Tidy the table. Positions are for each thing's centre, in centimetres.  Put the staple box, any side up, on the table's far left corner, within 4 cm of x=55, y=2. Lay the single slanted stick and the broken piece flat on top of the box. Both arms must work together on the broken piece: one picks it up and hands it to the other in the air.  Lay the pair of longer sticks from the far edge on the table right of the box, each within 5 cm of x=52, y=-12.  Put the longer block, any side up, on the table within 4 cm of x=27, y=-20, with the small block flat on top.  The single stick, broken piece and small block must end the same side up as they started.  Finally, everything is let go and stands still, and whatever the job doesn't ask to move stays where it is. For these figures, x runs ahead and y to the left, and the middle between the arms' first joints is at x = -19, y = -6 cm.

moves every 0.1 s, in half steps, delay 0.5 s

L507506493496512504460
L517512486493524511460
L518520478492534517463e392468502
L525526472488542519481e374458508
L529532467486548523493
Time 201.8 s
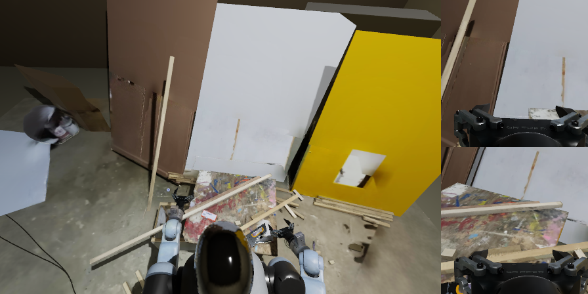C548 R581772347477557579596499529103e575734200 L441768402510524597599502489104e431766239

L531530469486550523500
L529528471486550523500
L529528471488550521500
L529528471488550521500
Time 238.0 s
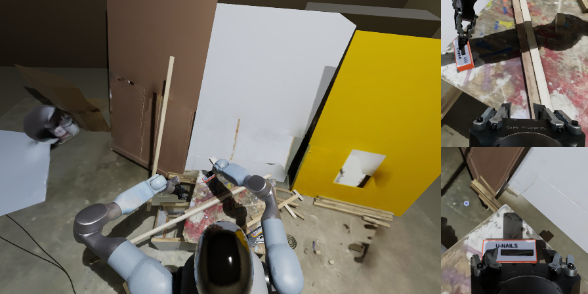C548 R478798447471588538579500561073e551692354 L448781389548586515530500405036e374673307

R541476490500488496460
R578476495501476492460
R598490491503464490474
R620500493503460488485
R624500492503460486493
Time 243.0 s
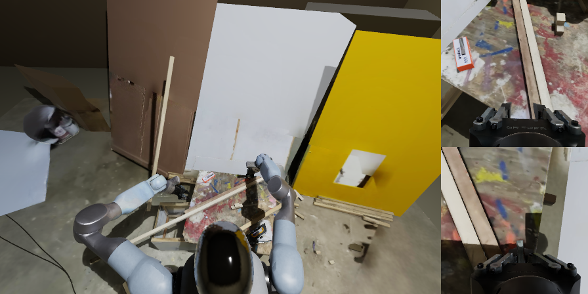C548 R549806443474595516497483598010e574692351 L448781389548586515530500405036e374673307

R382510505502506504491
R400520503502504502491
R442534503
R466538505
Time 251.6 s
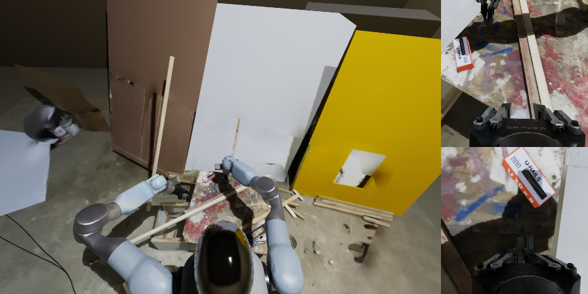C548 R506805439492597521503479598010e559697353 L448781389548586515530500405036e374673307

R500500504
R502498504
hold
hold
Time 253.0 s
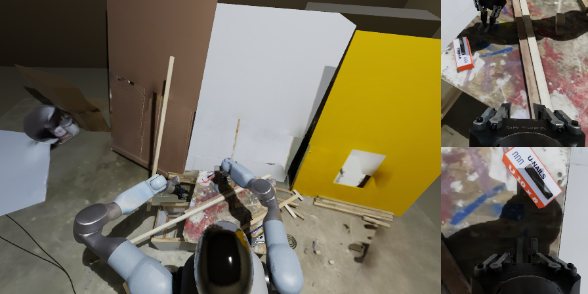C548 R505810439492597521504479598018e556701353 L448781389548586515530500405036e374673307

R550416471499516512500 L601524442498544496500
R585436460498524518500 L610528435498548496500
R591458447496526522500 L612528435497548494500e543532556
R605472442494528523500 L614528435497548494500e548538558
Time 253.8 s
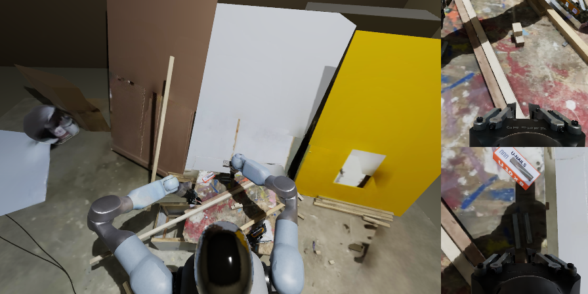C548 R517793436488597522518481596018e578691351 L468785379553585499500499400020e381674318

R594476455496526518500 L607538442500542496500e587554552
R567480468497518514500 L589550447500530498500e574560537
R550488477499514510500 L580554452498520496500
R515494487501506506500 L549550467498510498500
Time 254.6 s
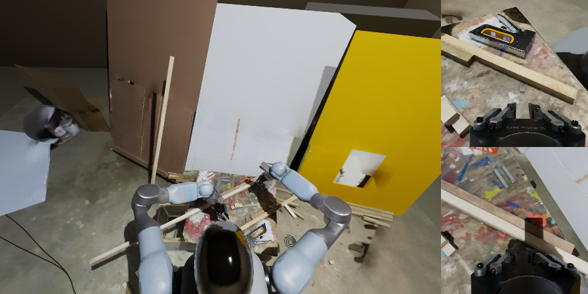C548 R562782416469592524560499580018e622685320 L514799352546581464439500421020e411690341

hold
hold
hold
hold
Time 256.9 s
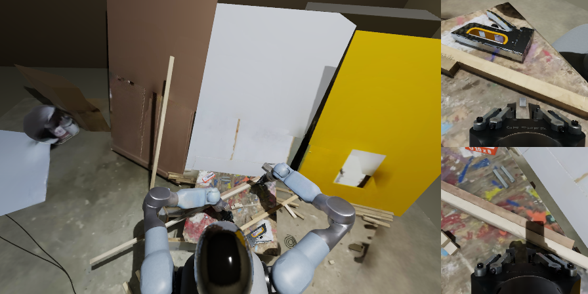C548 R563782415468591525561500579018e623683318 L522810346545581462435500424020e419700343

L500500502502500500491
L500500502502500500491
L500500500500500500491
hold
hold
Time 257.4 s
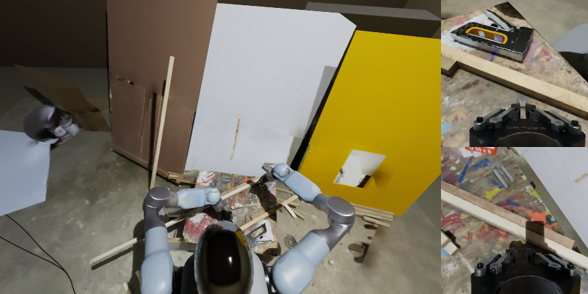C548 R563782415468591525561500579018e623683318 L522811346545581461435500424009e419700343

hold
hold
R479502486500498502500 L500480500
R455504474502494504500 L500460500
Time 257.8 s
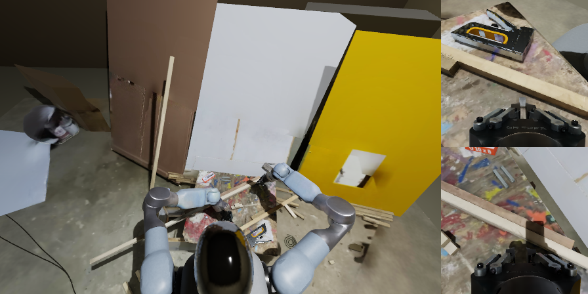C548 R563782415468591525561500579018e624683318 L522811346545581462435500424009e418699343

R425508453503490506500 L486436519500494498491
R410510442503490508500 L471422537500490498491
R397510431503488508500e500498500 L444442568502482500491
R395510429503486508500e496496504 L433464583502478498491e439492472
R393510428503484508500 L420482590500476500491e441506467
R391510430503486510500 L422484594500474498491
R391512428503486510500 L431488583500476498491
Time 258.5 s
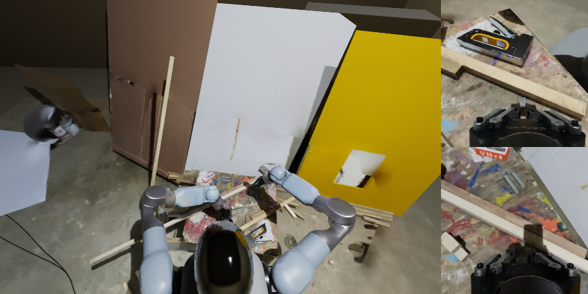C548 R553783410465590526558499581018e624683317 L519803348546581462437499422009e415696342

R391510428503486508500 L437492574500480500491
R393510428503486508500 L459496552502486500491
R391508428503486510500e473510533 L473500537502490498491
R404514439503488508500e469508535 L490500517
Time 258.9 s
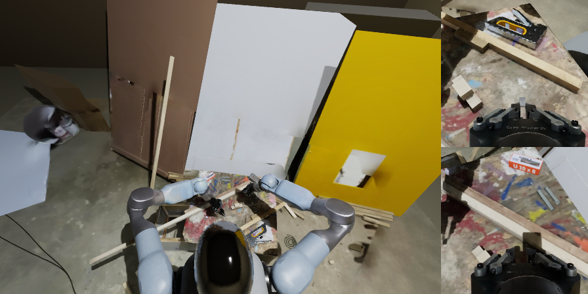C548 R533784398458587526551500586018e624684318 L505796364551581470450500414009e404693337

R419518449503490506500 L497498506
R445522471500494504500 L504496500
R464524481 L504496500
R486514497e484496518 L504496500
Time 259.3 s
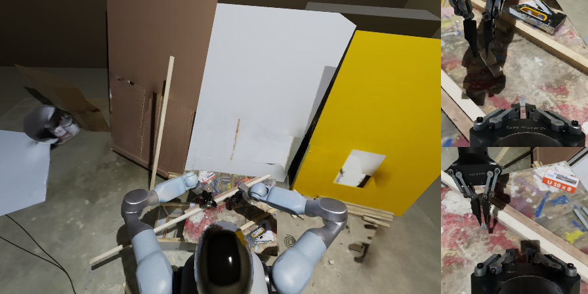C548 R514786387452584525545499589018e621688322 L494796376554581476460500408009e399692334

R496506498e491490509 L504496500
hold
hold
hold
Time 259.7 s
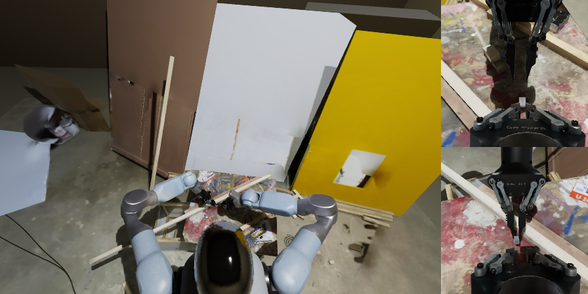C548 R497790377446581523539500592018e615691328 L492796378554581478462500408009e399693334

hold
hold
R494510501
R488520503
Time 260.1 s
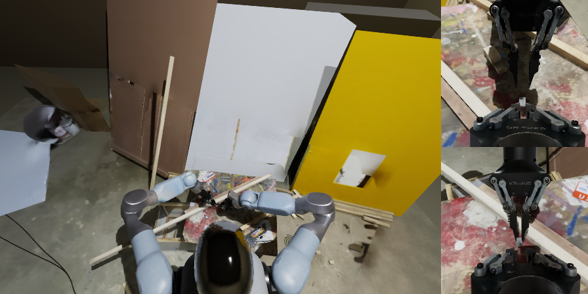C548 R496791377446581523539500592018e613690330 L493795378555581478462500408009e399693334

R486522503500498500500
R490518503e482492518
R492514503e483486516
R496510504
R498504504
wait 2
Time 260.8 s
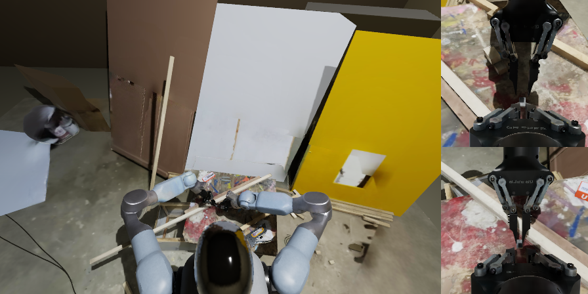C548 R494793378446581523538500592018e611692332 L493795378555581478462500408009e399693334

hold
R500500500500500500482
R500500500500500500482
R500500500500500500490
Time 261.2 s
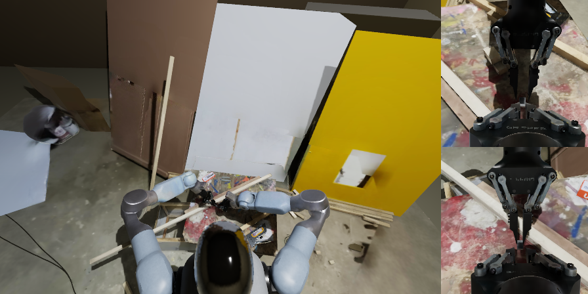C548 R493796378446581522538500593018e609690334 L493795378555581478462500408009e399693334

R500500500500500500492
R500500500500500500492
R500500500500500500492
hold
hold
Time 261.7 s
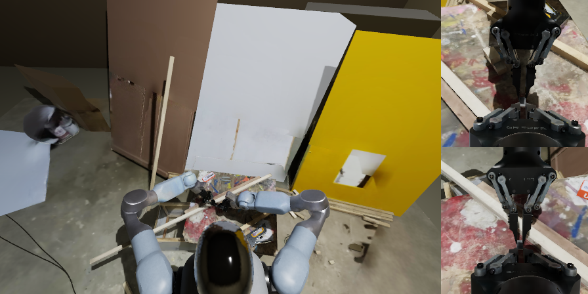C548 R493796378446581522538500592009e608690334 L493795378555580478462500408009e399693334

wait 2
L500500502500500500515
L498498502500500500515
L498498500500500500513
L500498500500500500505
Re493482509 L484478505
Re491478509 L469458509
R494500521500504500492 L435446510
R483500538500512500492 L414446500
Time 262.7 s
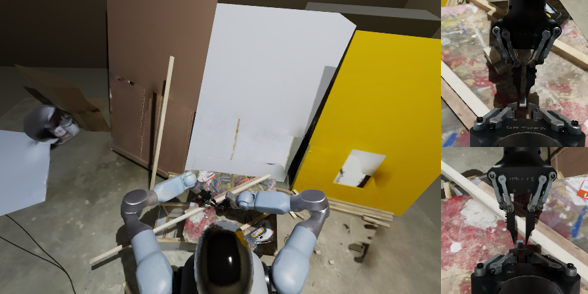C548 R493796378446581522538500592009e608690334 L493795378555580478462500408021e398693334

R472502569500520500492 L403460491
R464502586500524500492 L408472484
R460502606502530500492 L430484484e462500461
R456502613500532500492 L451488491e473504472
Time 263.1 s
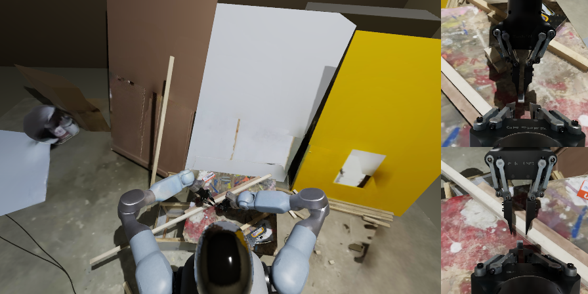C548 R492796379446581523538500592009e607689336 L488790379555580477462500408023e395690332

R455502617500532500492 L483494494
R457500623502534500492 L494500497
R457502621502534498492
R457502621500534498492
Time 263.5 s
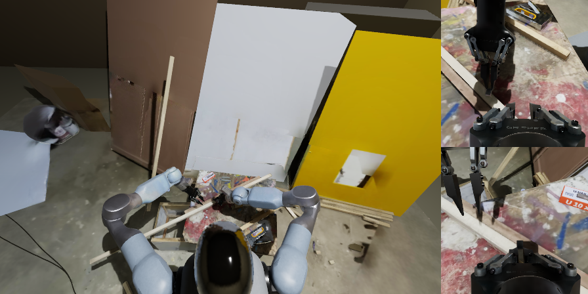C548 R486795393450581530552500586009e599692341 L470783377555580478462500407023e386685324

R464506608500530500492
R473514597502526500492
R486526566502518498492
R492530543502512498492
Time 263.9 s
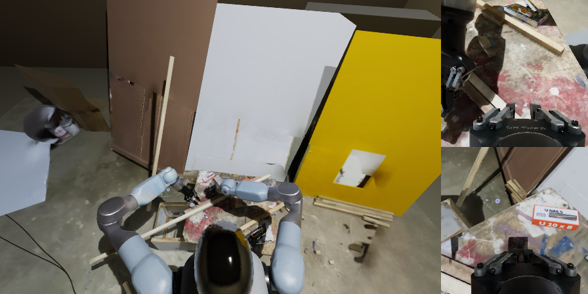C548 R476796415458581541570501571009e583698348 L465782376555580478462500407023e382686320

R500530524502508500492
R499524514 Le505490506
R501518506 Le505488506
R498512504
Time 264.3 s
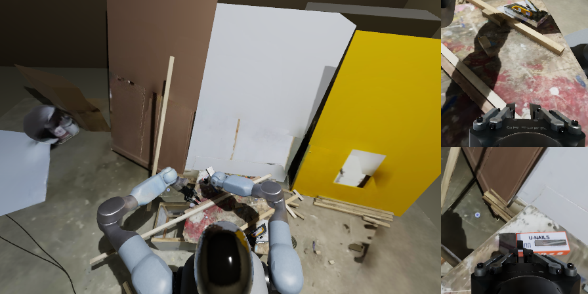C548 R468798434466581548582501557009e565703351 L465782376555580478462501407023e383686320

R496506504
R496500502e490488505
Re492486505
hold
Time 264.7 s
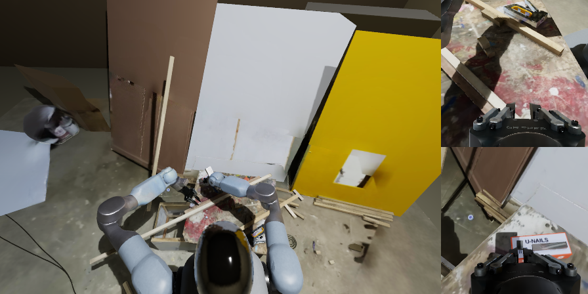C548 R468803438468581549584501554009e559707351 L465782376555580478462500408023e383685321

hold
hold
hold
hold
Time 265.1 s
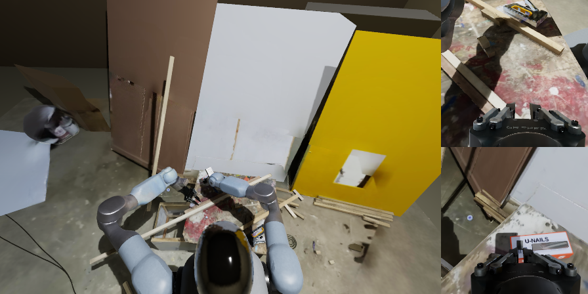C548 R468805439468581550585501553009e558707351 L465782376555580478462500408023e383685321

hold
hold
hold
R498498500500500500514
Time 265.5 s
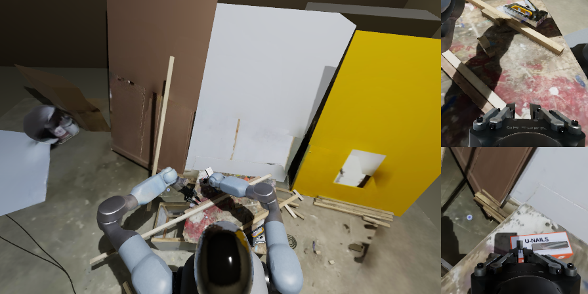C548 R468805439468581550585500553009e558706351 L465782376555580478462500408023e383684321

R500498500500500500514
R500498500500500500511
hold
R506476497
R509452491
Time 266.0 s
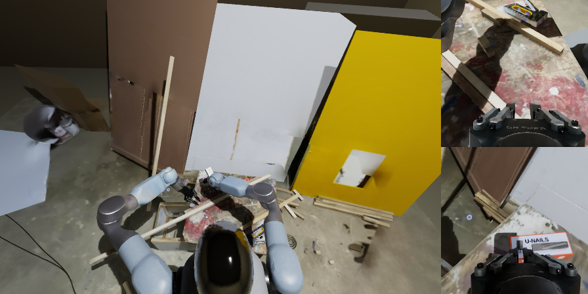C548 R468805439468581550585500553010e558706352 L465782376555580478462500408023e383684321

R525432472
R539430448
R555444423
R558456408
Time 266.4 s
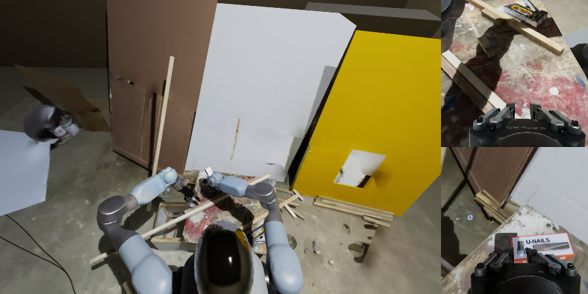C548 R467804438468581550584500554021e558706352 L465782376555580478462500408023e383684321

R554468413
R547470423
R533478443e550472481
R524484460e533474487
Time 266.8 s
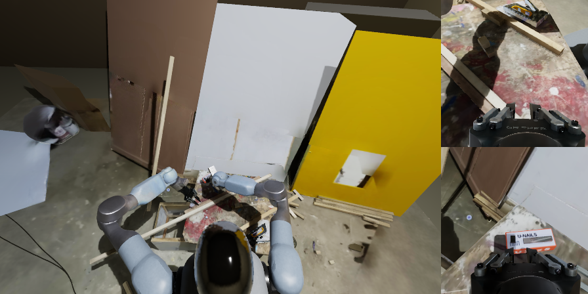C548 R476792432469581550585500552021e572699351 L465782376555580478462500408023e383684321

R512490481
R506496495
hold
hold
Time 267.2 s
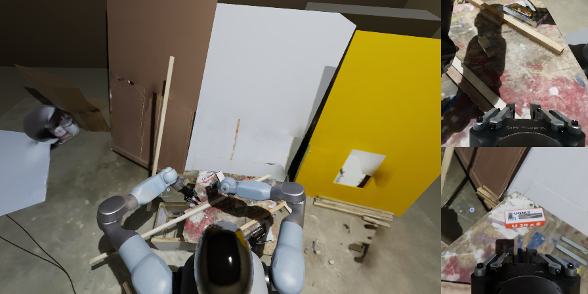C548 R487786417469581550585500553021e589694346 L465782376555580478462500408023e383684321

hold
hold
hold
hold
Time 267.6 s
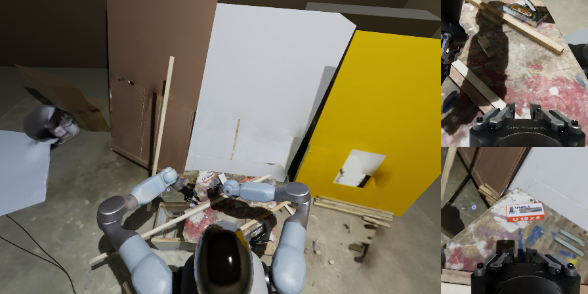C548 R489785413468581549584500554021e592691345 L465782376555580478462500408023e383684321

hold
hold
hold
hold
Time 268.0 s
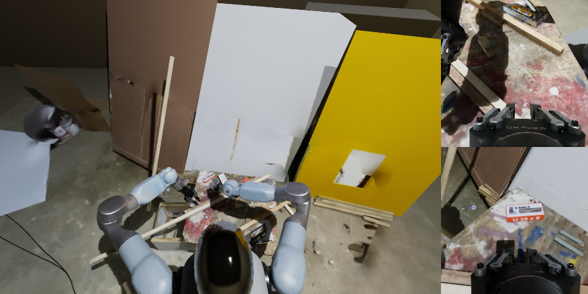C548 R489785413468581550584500554021e592691345 L465782376555580478462500408023e383684321

hold
hold
hold
hold
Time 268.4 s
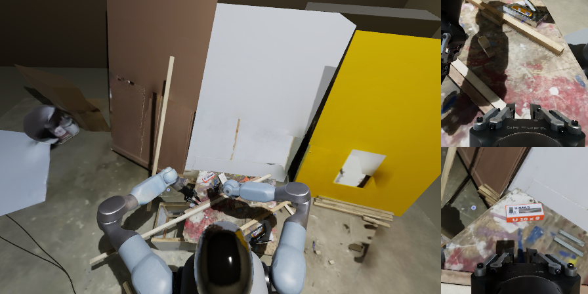C548 R489785413468581550584500554021e592691345 L465782376555580478462500408023e383684321

done
